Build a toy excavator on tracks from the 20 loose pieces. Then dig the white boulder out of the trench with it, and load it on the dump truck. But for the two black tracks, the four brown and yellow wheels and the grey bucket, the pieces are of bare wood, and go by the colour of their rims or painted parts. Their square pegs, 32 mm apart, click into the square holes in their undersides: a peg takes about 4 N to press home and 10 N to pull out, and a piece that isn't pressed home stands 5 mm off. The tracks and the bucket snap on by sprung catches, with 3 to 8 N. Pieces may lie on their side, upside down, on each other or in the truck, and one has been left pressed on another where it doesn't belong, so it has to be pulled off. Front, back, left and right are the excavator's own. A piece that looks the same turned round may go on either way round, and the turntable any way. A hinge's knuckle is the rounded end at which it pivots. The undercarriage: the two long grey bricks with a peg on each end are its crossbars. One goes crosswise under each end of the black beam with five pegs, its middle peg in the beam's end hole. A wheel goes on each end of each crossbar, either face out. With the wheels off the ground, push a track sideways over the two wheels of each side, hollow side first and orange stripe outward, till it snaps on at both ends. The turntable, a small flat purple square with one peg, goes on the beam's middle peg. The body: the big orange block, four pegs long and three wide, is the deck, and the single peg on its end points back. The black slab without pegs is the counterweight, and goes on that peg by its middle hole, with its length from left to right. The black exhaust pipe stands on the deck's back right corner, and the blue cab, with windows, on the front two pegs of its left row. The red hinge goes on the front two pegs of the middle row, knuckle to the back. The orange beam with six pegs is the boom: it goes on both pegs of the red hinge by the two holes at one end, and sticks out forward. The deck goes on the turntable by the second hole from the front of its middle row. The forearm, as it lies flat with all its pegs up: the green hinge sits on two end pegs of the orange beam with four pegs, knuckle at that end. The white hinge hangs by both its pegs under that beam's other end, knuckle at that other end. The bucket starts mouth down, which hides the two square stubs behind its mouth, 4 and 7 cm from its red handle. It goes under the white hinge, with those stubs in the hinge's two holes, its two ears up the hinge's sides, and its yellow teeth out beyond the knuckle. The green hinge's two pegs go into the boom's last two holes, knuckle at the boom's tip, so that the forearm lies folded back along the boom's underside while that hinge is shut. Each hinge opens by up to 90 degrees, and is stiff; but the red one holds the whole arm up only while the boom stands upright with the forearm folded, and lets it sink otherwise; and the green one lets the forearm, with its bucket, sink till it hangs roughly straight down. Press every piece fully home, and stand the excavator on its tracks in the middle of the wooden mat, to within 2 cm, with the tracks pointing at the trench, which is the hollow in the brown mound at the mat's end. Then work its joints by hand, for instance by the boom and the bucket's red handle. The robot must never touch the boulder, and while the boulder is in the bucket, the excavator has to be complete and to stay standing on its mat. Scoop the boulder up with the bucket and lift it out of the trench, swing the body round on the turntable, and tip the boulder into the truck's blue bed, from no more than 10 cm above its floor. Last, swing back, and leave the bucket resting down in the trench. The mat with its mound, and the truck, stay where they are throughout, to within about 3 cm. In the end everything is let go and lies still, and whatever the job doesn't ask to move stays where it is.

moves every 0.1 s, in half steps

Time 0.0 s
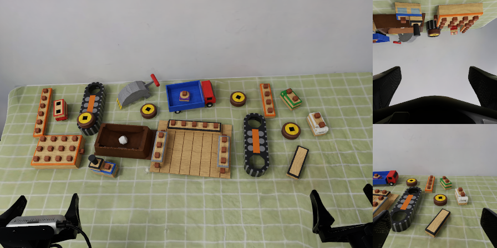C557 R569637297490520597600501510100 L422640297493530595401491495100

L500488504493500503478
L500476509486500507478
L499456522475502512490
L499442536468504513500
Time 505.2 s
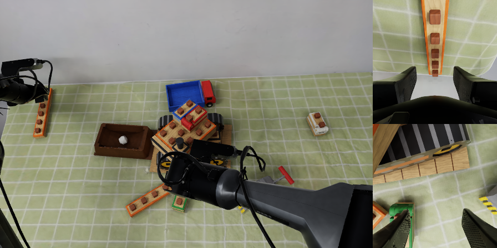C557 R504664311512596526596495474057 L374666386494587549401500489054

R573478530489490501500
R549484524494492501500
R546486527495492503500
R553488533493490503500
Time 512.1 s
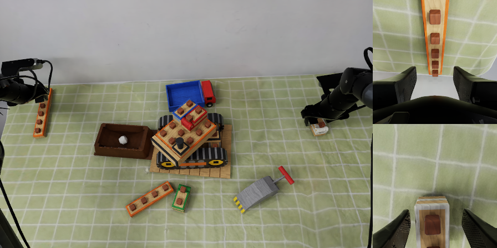C557 R589679362498598518599500514057 L374666386494587549401500489054

R493508494
R495508494
R496508495
R498506496
hold
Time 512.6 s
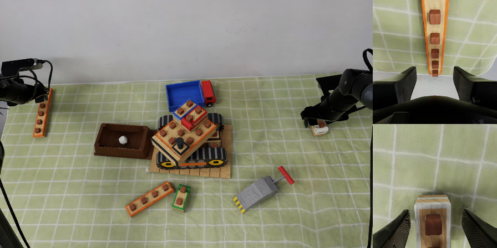C557 R589680362497598517599500514057 L374666386494587549401500489054

hold
hold
hold
R498500501500500500461
R498500501500500500461
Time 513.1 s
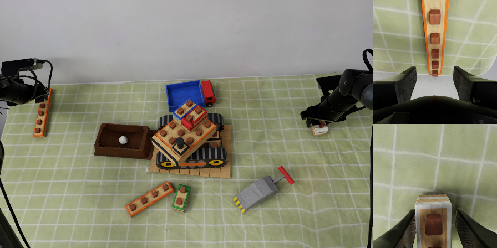C557 R589680362497598517599500514043 L374666386494587549401500489054

R500500500500500500475
R500498500500500500488
R500500500500500500488
R500500500500500500488
R499482498
R501464497
R487442482498502501490
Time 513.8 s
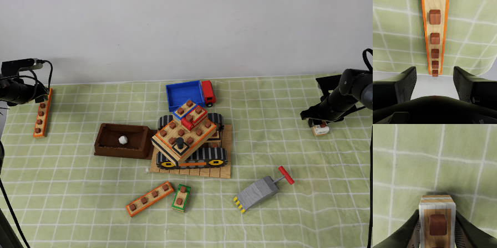C557 R588679361497599517599500514031 L374666386494587549401500489054

R475418470498506501490
R455408446498510501490
R444412422496512502490
R448428416495512503490
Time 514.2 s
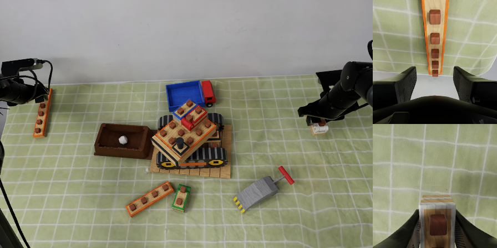C557 R580666353496599517600502510031 L374666386494587549401500489054

R457442418494512501490
R465450426496512500490
R465456426496514500490
R465460426496514500490
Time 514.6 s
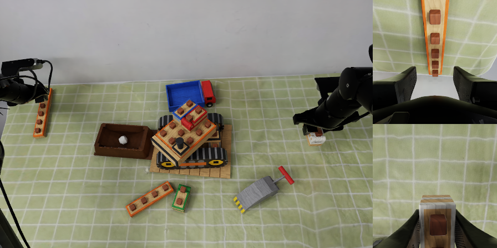C557 R573658341496599515600504503031 L374666386494587549401500489054

R463464425493514499490
R458468425493518499490
R456472424493520499490
R455476426495522498490
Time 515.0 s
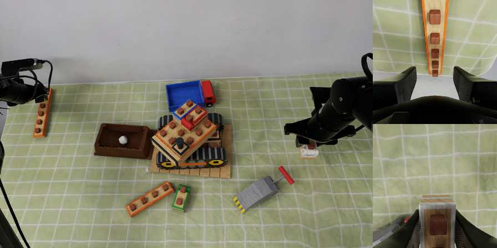C557 R564654330496599512600505494031 L374666386494587549401500489054

R453482427495524498490
R453486427494528496490
R460488437494526496490
R459490440494530496490
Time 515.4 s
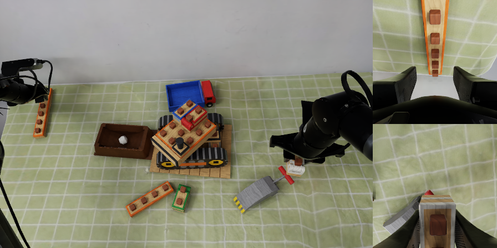C557 R555652319498600510598504480031 L374666386494587549401500489054

R455492437496534495490
R469492453497526495490
R468496455499528494490
R463498453498532492490
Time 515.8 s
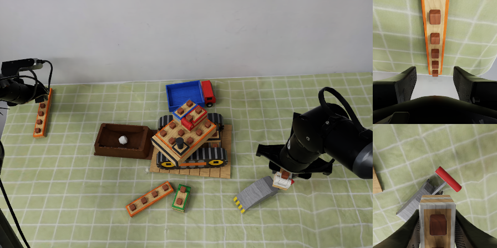C557 R547652312500600508594503466031 L374666386494587549401500489054

R452502454500538491490
R447506458502540490490
R442518476505538491490
R438530489505536491490
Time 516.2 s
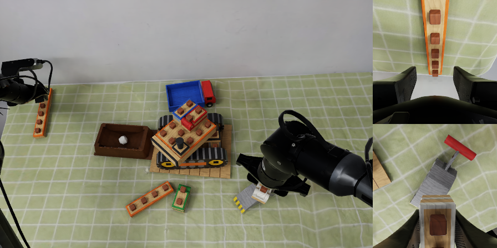C557 R536655305505600508585500448031 L374666386494587549401500489054

R448528502505528491490
R446530516506522495490
R442534527507516497490
R437540531507514497490
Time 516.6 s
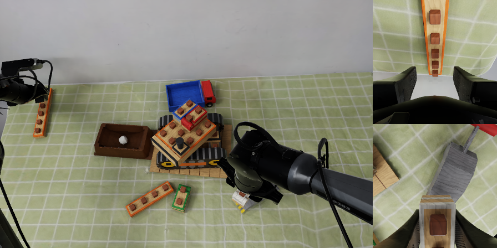C557 R528660305510599508579497438031 L374666386494587549401500489054

R435544530508514498490
R438546527508512498490
R445544524508510498490
R461530520506508499490
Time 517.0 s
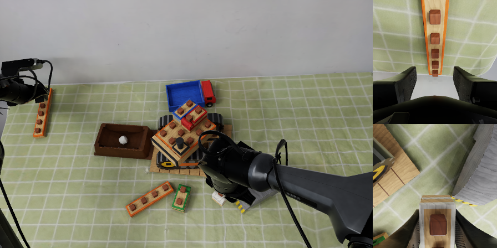C557 R516670309511599510574499433031 L374666386494587549401500489054

R473528517506506499490
R480526514505504497490
R484526512505504497490
R485522511
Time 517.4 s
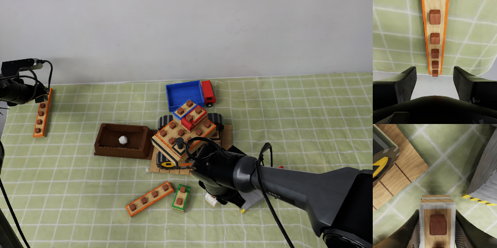C557 R513675309512599511572499431031 L374666386494587549401500489054

R490514511
R494510511
R496510511
R498512510
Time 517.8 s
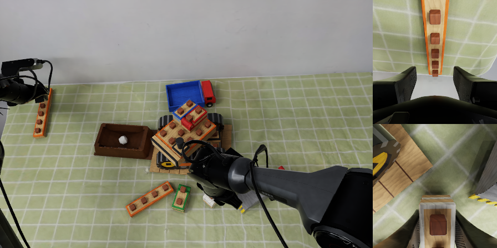C557 R512678310512599511572499431031 L374666386494587549401500489054

R500512509
R503512505
R504508505
R506506504
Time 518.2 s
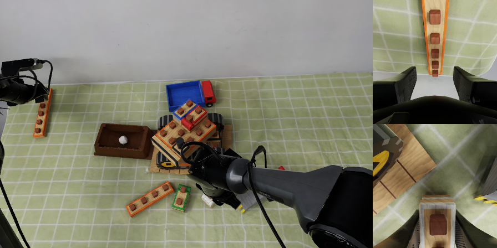C557 R511679310511599512572500430031 L374666386494587549401500489054

R508506503
R508504503
R508504503
R508506503
R507504501
R507504501
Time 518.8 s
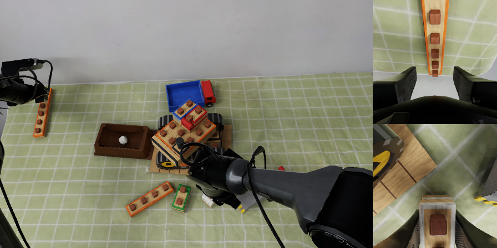C557 R511679310512598513572500431031 L374666386494587549401500489054

R504504500
R504504500
R504504498
R504504498500500500516 L499510507
R504504498500500500516 L500520513
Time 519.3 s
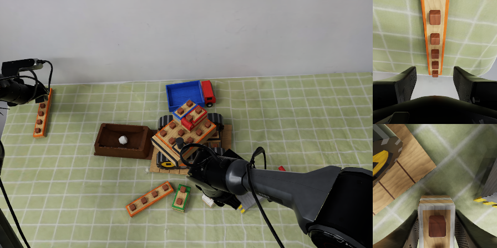C557 R512680310512598513573500431040 L374667386494587549401500489054

R502502499500500500510 L497532521
R495494504 L497534526
R497494504 L497530526
R497494504 L498522523
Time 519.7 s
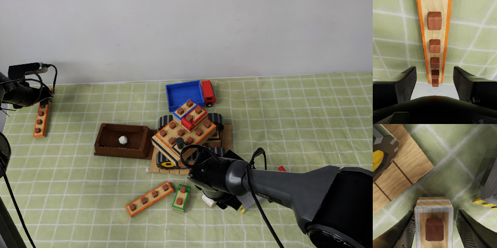C557 R512681310512598513573499431045 L374674388495588548401500489054

R497494504 L496514520
R497494504 L496510520
R496494502 L495510518
R496496500 L498506514
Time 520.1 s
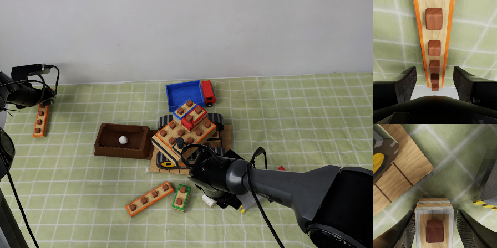C557 R512681310512598513573500431045 L374676390495587548401501489054

R496496500 L497506512
R496496500 L498506514
R496496500 L498506514
R496496502 L497502512
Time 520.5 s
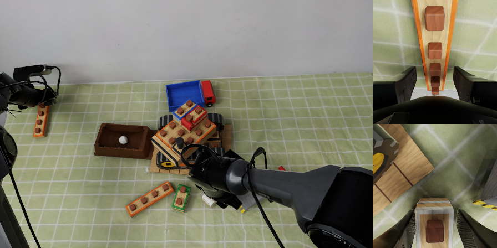C557 R512681310512598513573500431045 L374678391495587548401501489054

R496496502 L497498508
R496496502 L496496506
L496494506
L498494505
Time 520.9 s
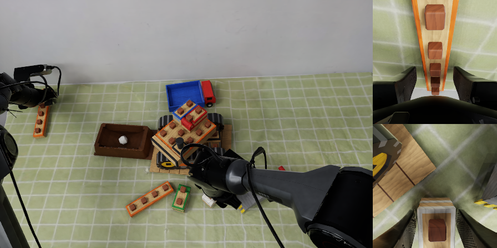C557 R512680311512598513573500431045 L374678392495587549401501489054

L498496505
hold
hold
hold
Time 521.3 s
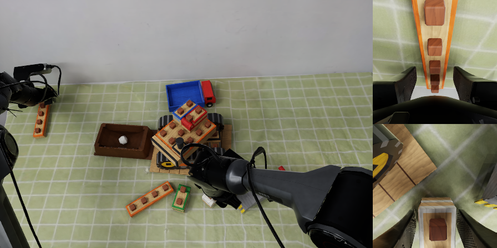C557 R512680311512598513573500431045 L373678392494587549401500488054

hold
hold
R498484496 L500500500502500499463
R497466495 L500500500502500499463
R500442504503494501500 L501482497500500500478
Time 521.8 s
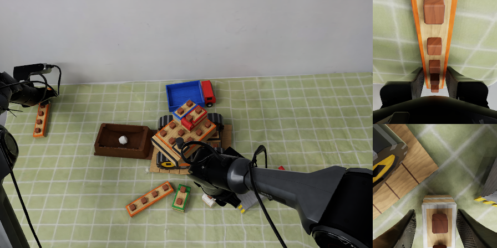C557 R511677311511598514572502431045 L373678393494586550401500488031

R505428515508486503500 L505464496499500498488
R511434533514476502500 L524446489497500499488
R517446545519470502500 L541426483497502499488
R519466542518476500500 L542432485
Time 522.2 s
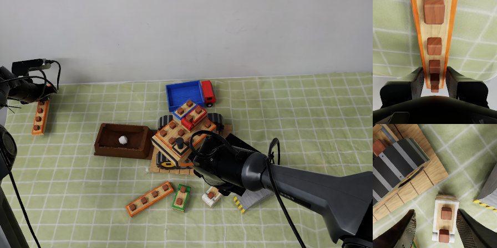C557 R511666316506597522579509440045 L377671392494587549401500489031

R519474542518476500500 L551442476497502499490
R517480541518476500500 L559452466495502498490
R518480543520474500500 L566454458492502497490
R513488532515482500500 L549462468
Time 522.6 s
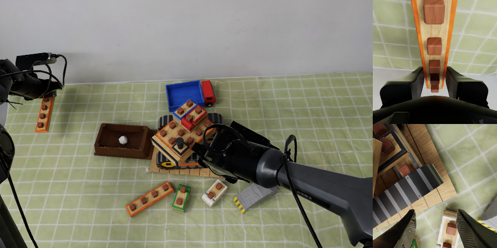C557 R514661322501595532585515450045 L386663388495588548401500490031

R512488530515482500500 L547462465
R513486532517480499500 L552462456496500500490
R515484537520476500500 L560458450
R512488530515480500500 L544462466
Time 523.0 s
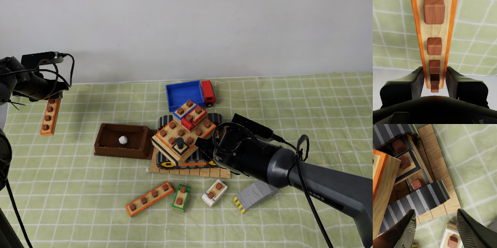C557 R515658327497592540589520460045 L395658381496589545400501490031

R511490528515480500500 L545464464500502500490
R511486528517478499500 L549466457498502501490
R512484530521476497500 L557464447497502499490
R508488523516480497500 L544470462
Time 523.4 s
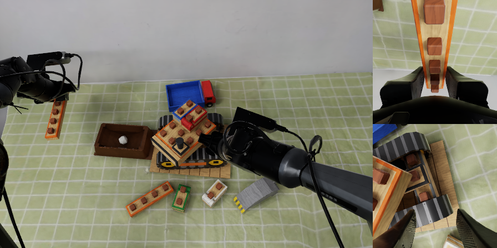C557 R516656331492588547593524471045 L403653375497590544400501492031

R506488522516480497500 L546472461498502501490
R507486523517478499500 L551474454498502501490
R507484525521474497500 L562474444496504502490
R507490519516480497500 L545478459
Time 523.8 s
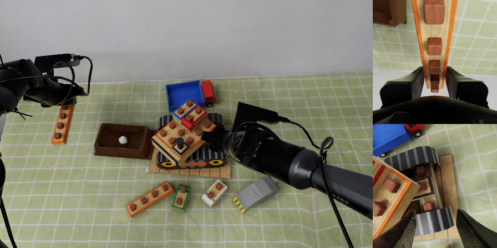C557 R517653335487584553595526483045 L412650368497590543400500494031

R503488516516480497500 L546480457498504501490
R502488514516478497500 L551480449496504500490
R503484516519474498500 L562480438496504500490
R503488512514480498500 L545484455
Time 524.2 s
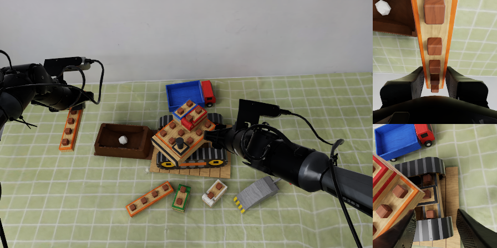C557 R518650337482579559596526495045 L421646361498590543400500496031

R502488510514478496500 L543486451496502500490
R502488508515476495500 L549488444496504502490
R500486509518472496500 L559486433495506503490
R499490507514478498500 L544488448496504502490
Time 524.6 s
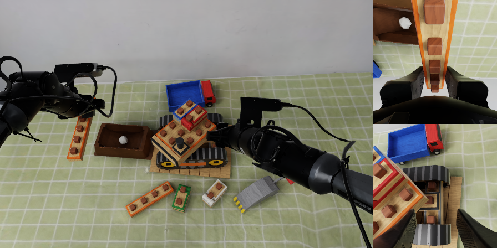C557 R518648339476574562597525508045 L429644354499591542400500499031

R497490504514478496500 L540490448496504502490
R498490501515476495500 L544490442496504502490
R497488499517474494500 L554490431495506503490
R497492499514480496500 L539492446495504503490
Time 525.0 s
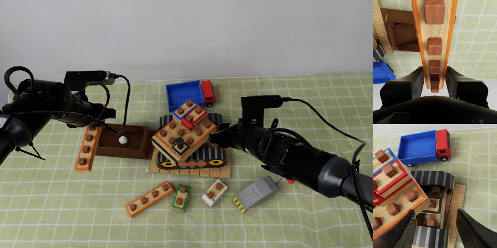C557 R518646339470570565595523520045 L438642346500591541400499502031

R496494495514478496500 L536494444496504502490
R495492494514476496500 L538494436497504504490
R494492492515472495500 L547492425497506504490
R495494494514478496500 L531494444
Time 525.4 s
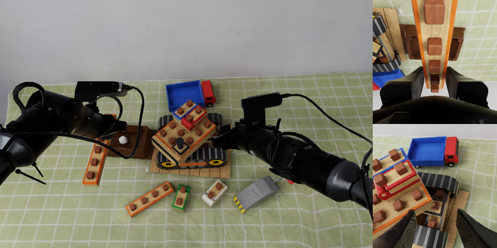C557 R518644339464566566593519532045 L445641337501591541400498506031

R495496489512476497500 L528494443497504504490
R493496486514474496500 L533494434497506504490
R494496483514472496500 L539494422499506503490
R493498486511478495500 L525496440
